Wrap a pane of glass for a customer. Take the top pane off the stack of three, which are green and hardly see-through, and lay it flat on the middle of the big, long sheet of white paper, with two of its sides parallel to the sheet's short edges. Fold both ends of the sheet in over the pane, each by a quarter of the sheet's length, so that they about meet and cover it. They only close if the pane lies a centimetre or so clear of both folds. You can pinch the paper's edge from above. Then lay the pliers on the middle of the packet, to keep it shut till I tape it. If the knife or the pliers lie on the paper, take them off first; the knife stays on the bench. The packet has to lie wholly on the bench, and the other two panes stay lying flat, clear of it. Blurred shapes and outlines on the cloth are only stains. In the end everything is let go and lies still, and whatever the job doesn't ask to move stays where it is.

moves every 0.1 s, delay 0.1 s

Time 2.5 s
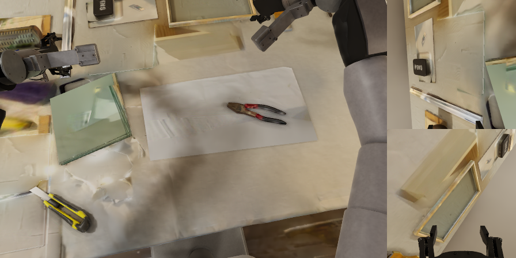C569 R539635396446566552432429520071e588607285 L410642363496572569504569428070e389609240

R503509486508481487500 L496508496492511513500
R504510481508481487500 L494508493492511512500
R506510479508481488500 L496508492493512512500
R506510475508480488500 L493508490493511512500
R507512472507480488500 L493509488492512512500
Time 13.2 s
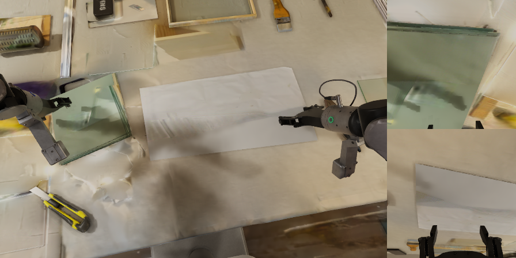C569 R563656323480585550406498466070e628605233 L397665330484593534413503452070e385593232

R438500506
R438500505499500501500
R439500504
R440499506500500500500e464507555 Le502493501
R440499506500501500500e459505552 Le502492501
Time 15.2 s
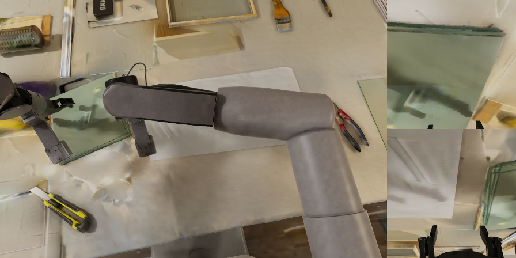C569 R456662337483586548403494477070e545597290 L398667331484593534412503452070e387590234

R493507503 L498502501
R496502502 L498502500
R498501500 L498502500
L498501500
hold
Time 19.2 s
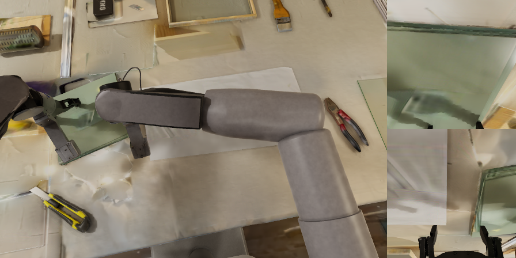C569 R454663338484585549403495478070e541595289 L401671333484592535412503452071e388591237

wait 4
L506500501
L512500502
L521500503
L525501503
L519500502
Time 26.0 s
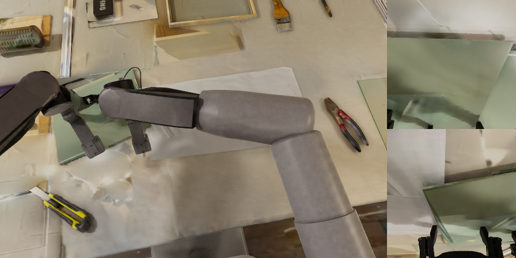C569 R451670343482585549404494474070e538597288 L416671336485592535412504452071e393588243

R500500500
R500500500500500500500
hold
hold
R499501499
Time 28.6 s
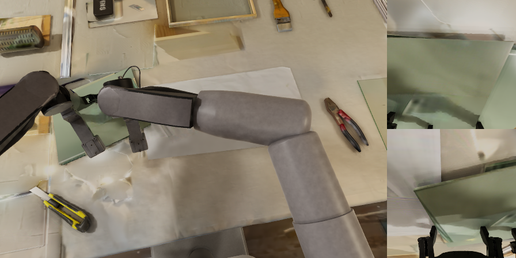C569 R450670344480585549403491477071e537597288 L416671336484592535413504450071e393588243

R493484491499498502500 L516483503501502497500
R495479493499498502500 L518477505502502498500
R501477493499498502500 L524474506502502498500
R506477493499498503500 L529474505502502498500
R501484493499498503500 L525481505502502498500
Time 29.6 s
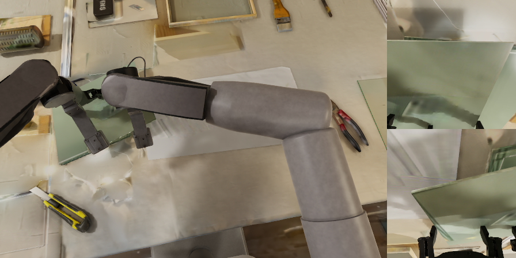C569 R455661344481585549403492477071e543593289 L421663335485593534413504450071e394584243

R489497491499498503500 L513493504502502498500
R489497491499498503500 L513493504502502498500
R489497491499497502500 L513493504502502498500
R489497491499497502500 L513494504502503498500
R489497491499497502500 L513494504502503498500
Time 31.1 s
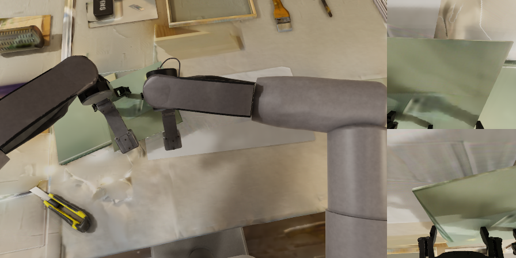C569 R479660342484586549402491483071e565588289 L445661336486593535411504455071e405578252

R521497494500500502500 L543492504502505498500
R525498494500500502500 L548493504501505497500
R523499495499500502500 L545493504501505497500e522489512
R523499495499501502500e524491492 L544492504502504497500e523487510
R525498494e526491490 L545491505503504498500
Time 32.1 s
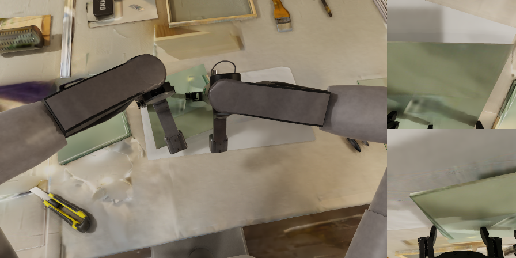C569 R510662341487586550401491490071e591585280 L476661336490593536407504463071e424574262

R525501495500500502500 L546494505502504498500
R517501494 L538494504502504498500
R517503494499500502500 L538496503502504497500
R520504495 L540498503502504497500
R513503495499500502500 L535498502501504497500
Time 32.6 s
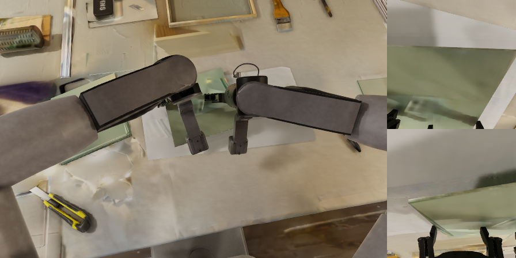C569 R524663340489586551401491493071e601587275 L490662337491592537406504467071e434574265

R509503495 L531498502501503497500
R509504495500499502500 L531499502501502497500
R510505495 L532500501501503497500
R502502495 L525498500501503497500
R500502495500499501500 L522497501501502497500
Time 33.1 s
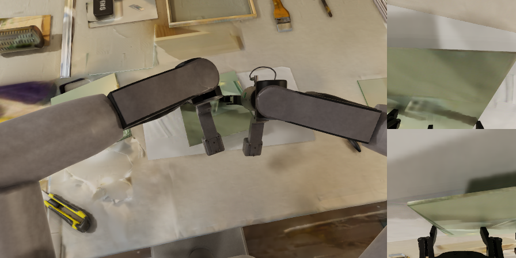C569 R532666340490586551401490496071e607589270 L497664337491592537405504468071e441576268

R500502495 L522497501501502497500
R500502495 L523497500501502497500
R500502495 L522497500501502497500
R499502495499498502500 L522496500501502497500
R498502494 L521496500501503497500
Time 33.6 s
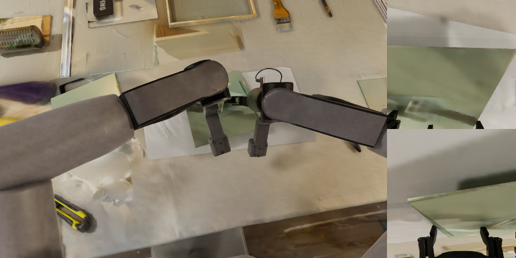C569 R536667340491585551400491497071e609590268 L502665337491592537405503469071e444577269

R498502495 L521496501501503496500
R496502495 L519496501501502496500
R494501495 L517495501501502497500
R491500494 L515494500501502497500
R491499494 L514494500501502497500
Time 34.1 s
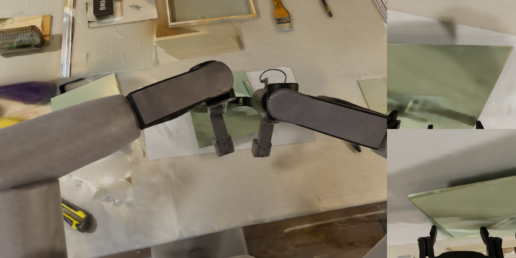C569 R538668340491585551400491497071e611591267 L504666337491592537405503470071e446578269

R491499494 L514494500501501497500
R490499494 L514494500501501497500
R490499494 L513494500501502497500
R490499494 L513494500501502496500
R490499495 L513494500501502496500
R490499495 L513494501501502496500
R490499495 L513494501501502497500
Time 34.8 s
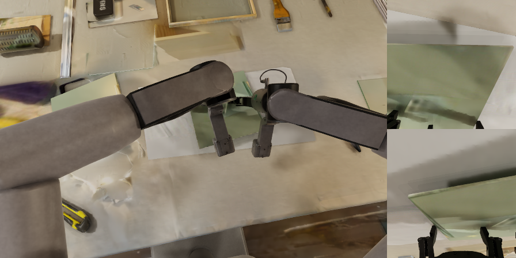C569 R538668340491585551400491497071e611591267 L504666337492593537405503470071e446578269

R490499495 L513493501502502497500
R490499495 L513493501502501497500
R490499493499500502500 L514497501501503497500
R490499492499501502500 L514501502501505497500
R490500492500501502500 L513504502501505497500
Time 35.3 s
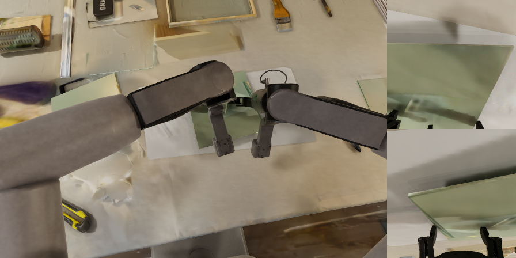C569 R539668339492586551400491500071e611591267 L504667338492592538404503472071e446578270

R489500493 L513506500501504497500
R490499494500499502500 L513503499501504497500
R490501495 L513502499501503497500e497508502
R490503496 L513502499500503497500e497509503
R490504496 L513503497500502496500
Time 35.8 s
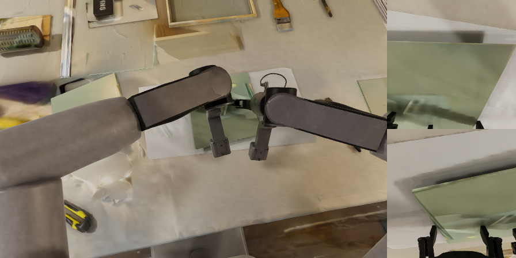C569 R539670338493586551400491503071e611591267 L504670338493592539403503475071e446580270

R489504496 L512502499500501496500
R489502497 L513500499500501497500
R489502497 L513499499501502497500
R489501496 L513498499501502497500
R490501496 L513498498500502497500
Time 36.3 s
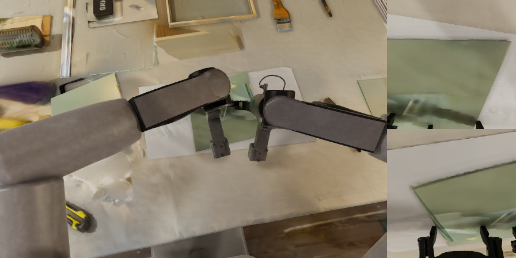C569 R539671338494585552400491502071e610592267 L504672338493592538404504474071e445583271

R490501496499498502500 L513497499500502497500
R490501496499498502500 L514497499500502497500
R490501496499498502500 L514497498501502497500
R490501495499498502500 L514497498501502497500
R490501495499498502500 L514497498500502497500
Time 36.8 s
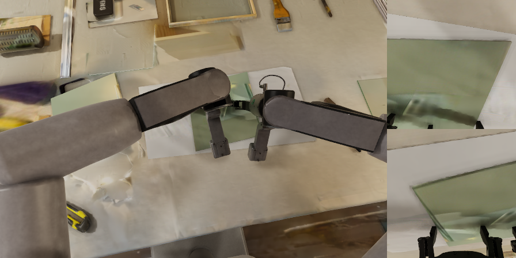C569 R539671339494585552400491503071e610592267 L504672339493592539404504474071e445583271

R490501495499498502500 L514497498500502497500
R490500495499498502500 L514497498500502497500
R490500495499498502500 L514497498500502497500
R490501495499498502500 L514497498501502497500
R490501495499497502500 L514497497501502497500
R490501495499497502500 L514497497500502497500
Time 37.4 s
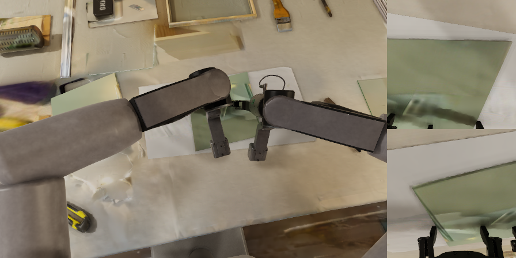C569 R539671339494585552400491503071e610592267 L504672339493592539404504474071e445583271

R490500495499498502500 L514497497500503497500
R490500495499498502500 L514497497500502496500
R495499496499498502500 L510496497500502496500
R499497496499498502500 L506495497500502497500
R503493497 L501492497500502497500
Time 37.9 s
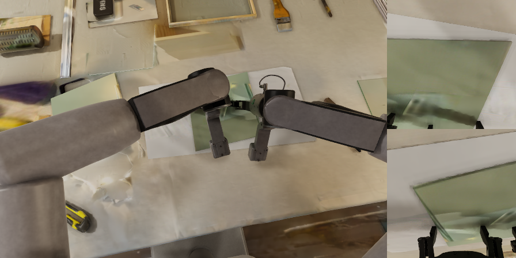C569 R539671338492586551400490501071e611592266 L504672338494592538403505474071e444582271

R508491498 L495490498
R516487501501499501500 L485485499
R522486502500499500500 L478484498500501500500
R534488504500497498487 L468485492497503500487
R544490506501494497487 L460488487494504500487
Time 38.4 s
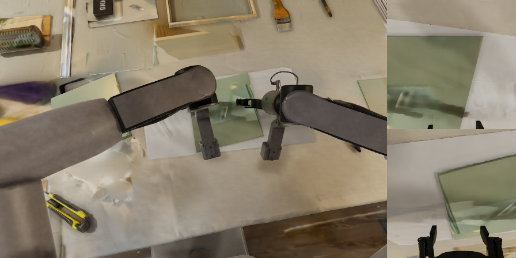C569 R546666337490586550400490498069e616593260 L499668336497593536403506477069e437579268

R555494507501493497477 L452491483493504500478
R558495507500493497484 L448493480492504500485
R556500507500495497480 L450497481492504500480
R552503508500496497487 L453500484494503500487
R540508505499498498492 L464505490497502500492
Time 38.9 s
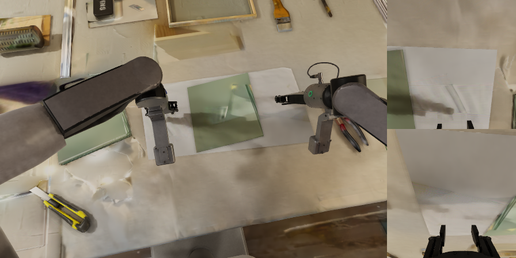C569 R573665340489587549402498482036e625599245 L473667326500598521401503486035e419576261

R530510504 L472508495
R519510502 L482507498
R514509501 L487506498
R507505500 L494502499
R503502500 L497500500
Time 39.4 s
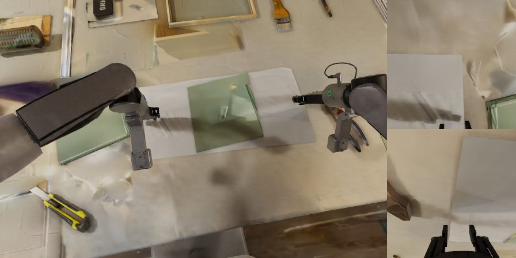C569 R583668341490587549402498482034e627601241 L465670324500598520401503486034e412578257

hold
L499499502
L499499502
L499498501
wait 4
R502502498 L497501500
R503505498501501499500 L494505500500499501500
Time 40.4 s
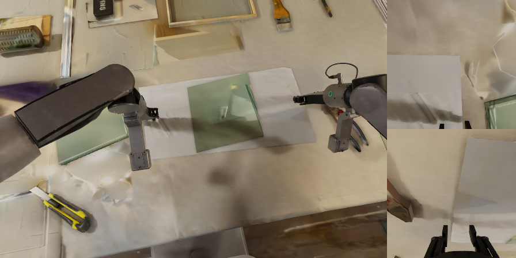C569 R583669341490587549402498482034e627602241 L464670324500598521401503486034e411578257

R504507499 L494507500
R502507499 L494509500499499502500
R503507499 L494510500
R502506500 L496509500
R501506501 L498508500
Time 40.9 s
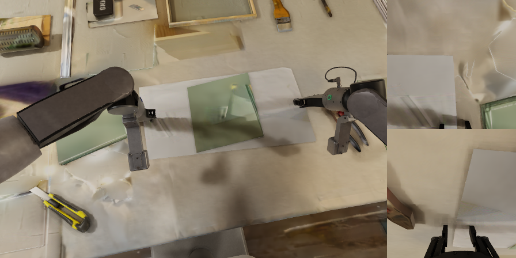C569 R584672341491587549401499483034e627602240 L462673325497598521401500486033e411579257

R500504502 L499507500
R501503500 L499505500
R501502499 L499503500
R502502498 L499501499
R502501498500501499467 L499500499499499501468
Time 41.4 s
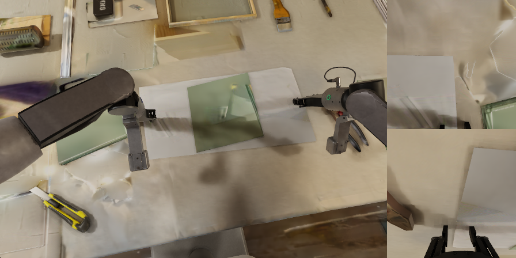C569 R584672342491586550401499483034e627602240 L462673325498598521401501486032e411579257

R501501498500501499467 L499500499499499501468
R502501499500501499478 L499500499500500500480
R502500500500500500493 L498500500500500500493
R502499499500500500493 L498498499500500500493
R502499499500500500493 L498499499500500501493
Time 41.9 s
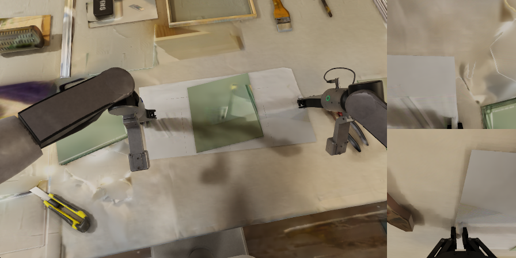C569 R584672341491587549401499483009e627602240 L462673324498598520401501485009e411579257

hold
R501500501 L498503500
R501502502 L498504500
R500503503 L498505500
R500500500 L500500500
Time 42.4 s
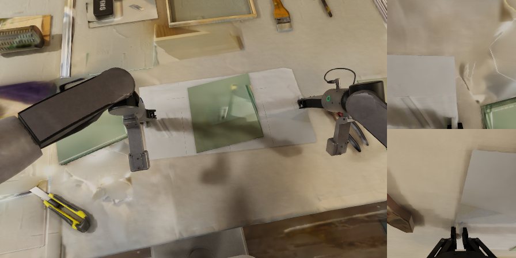C569 R584673341491587549401499483009e627602240 L462673324497598521401500485009e411579257

R500500500 L500500500
hold
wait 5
R500491500500500500508 L499492500500500499508
R499482500 L499484500
R495470501 L503470501
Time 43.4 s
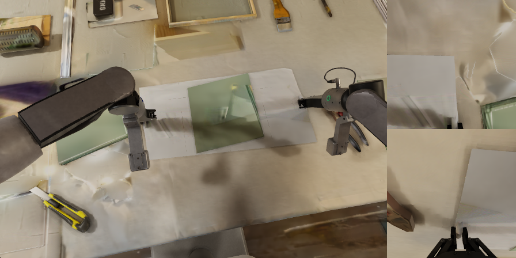C569 R584671341492587549401500484009e627602240 L462672324498598520401501485009e412578257

R491463501 L507462502501499501500
R486461500 L516457505502500501500
R481461500 L524456507
R477465499 L533460508503501499500e527474501
R475468498 L538464509503500499500e532473501
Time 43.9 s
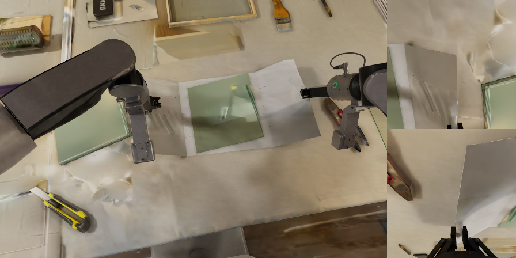C569 R579655340492587548401499485009e627599242 L469654325497598520401501485009e416570256

R474474498 L542472509504500496500
R473477498 L545479510504500493500
R474482497501500502500 L548491509503500491500
R475485497500500503500 L551499509503500490500
R478489497500499504500 L549511507503500490500
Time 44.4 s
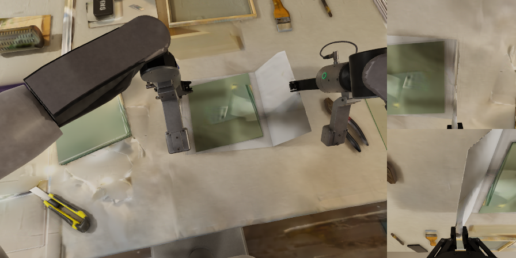C569 R567645339491587549401498485009e624594247 L492643329508596526402512485009e428565258

R478491497500499504500 L546517507503500491500e516512513
R478493497500499504500 L539525505502500492500
R478495496500499503500 L535528505502500492500
R480497496499499503500 L527530504501500493500
R481498496499499503500 L522530502501500494500
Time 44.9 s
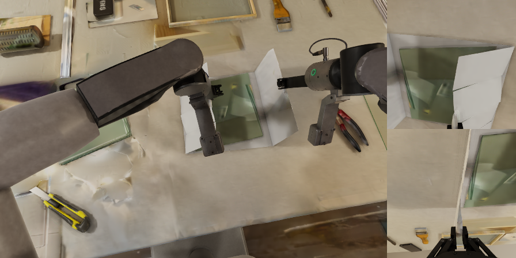C569 R557641338485586548402491485009e622591250 L513655331523593530405528485009e435572265

R483500496499499503500 L516526502500500496500e501524511
R484501496499499503500 L512522500e501523510
R485502496 L509516500
R486503496500499502500 L507512500
R486503496499499502500 L505508500
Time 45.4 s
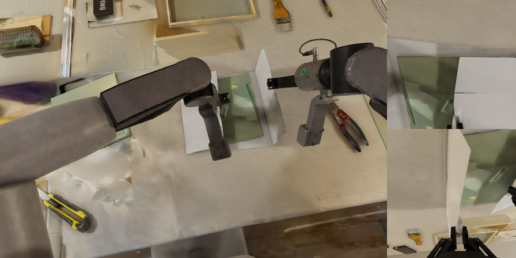C569 R550641337481586548402487485009e621590252 L518665332525592530406531485009e436580269

R487504496499499502500 L504505500
R488504496 L504502500501500499514
R490504496499499502500 L503500500501500500511e496509502
R489505496 L503487499500501500508e495505500
R489505496499499502500 L504474498
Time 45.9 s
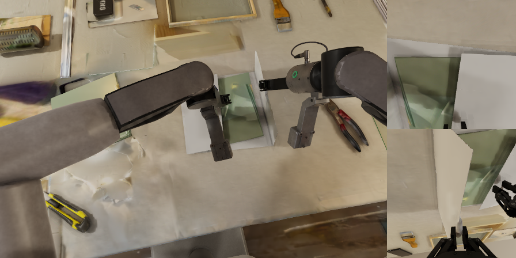C569 R546642337479585548402484485009e620589254 L519665332525592530406530486020e435581269

R486507495499499503500 L489464498501500500505
R484508495499499503500 L474462496502499501505
R479512494499499504500 L461471489504499504508
R475516493499499505500 L457480484506500506505e464486479
R474522493498498505500 L454486480506500508507e464488477
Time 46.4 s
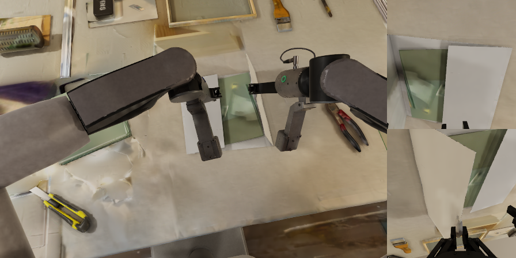C569 R537646336473584547404477486009e618590256 L505651328520592534404526486029e425574262

R473526492498498505500 L454487479506499508505
R477529493498499505500 L454487479506500509508
R480530493498499505500e496513510 L453488479506500509505
R485528494e496513509 L453487480506499508507
R488526494 L453487480506499508505
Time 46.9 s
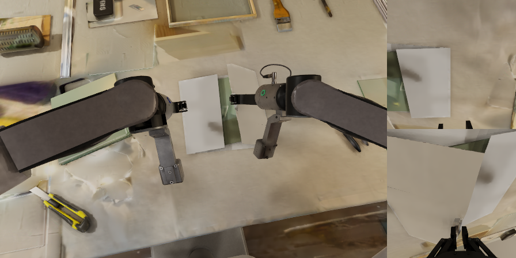C569 R527659334465582546406469485009e616592261 L481645319506590544402513487039e411569251

R492519495 L472492488504500505500
R494514495 L491497495e499489489
R495509496 Le506487495
R496507496
R496503497500499500514
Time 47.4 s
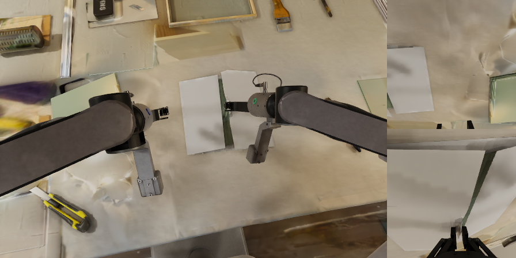C569 R525665334466582546406469486009e615594263 L474643316502588547401509487042e406565243

R497500497500499500512
R497499498500499500508
R498499499 Le503494498
R498499499 Le503494498
R498499499
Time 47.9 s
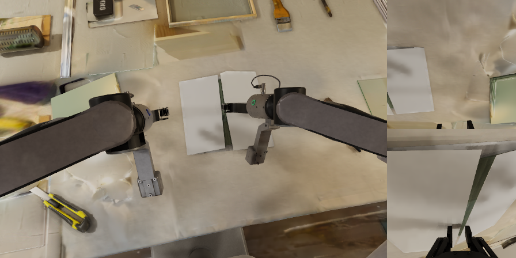C569 R525666333466582545406469485020e614595263 L474643316502588547401509488042e406564243

R499499499
hold
hold
hold
hold
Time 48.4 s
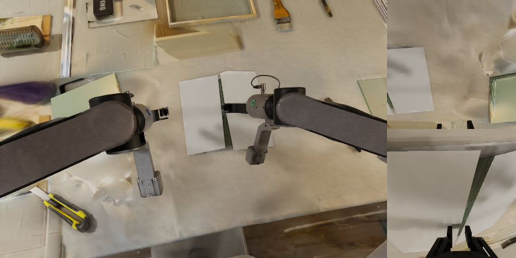C569 R524665333466582545406469485020e615594263 L474643316502588547401509488042e406563243

hold
R499486500
R498473500
R517466503502499499507
R537467502502498498507
R555480500502498497513
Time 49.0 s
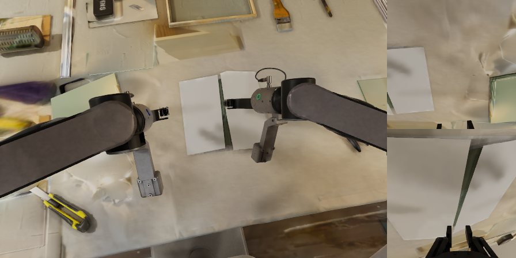C569 R531655332466583544406471482025e618594257 L474643316502588547401509488042e407563243

R560491497503497496509
R564501493502497495513
R564503492502496495509
R564504491502496495513
R565504492502497495509
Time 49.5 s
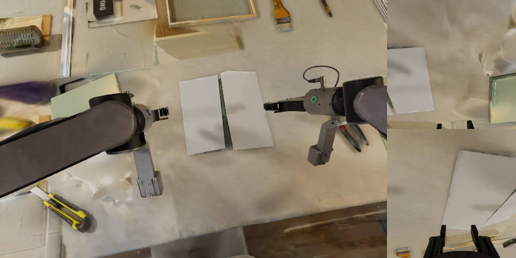C569 R561654327470585544406482471043e628602237 L474643316502588547401509488042e407563243

R566504492502497495513
R565504492502497495509
R565504491502497495513e504491461
R572510487501495492509e502486462
R578516483499495491512e501484463
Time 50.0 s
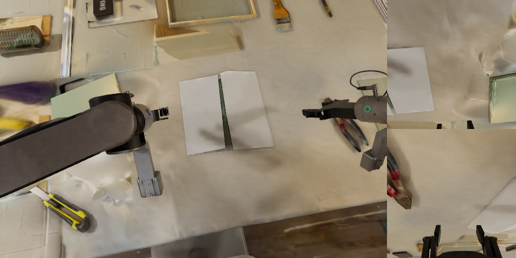C569 R588655323474585546408492463062e630606220 L474643316502588547401509488042e407563243

R576515484500496492508e499482467
R563518486499497494505e498482475
R545520489498500496500
R524516494
R518511496500500499500
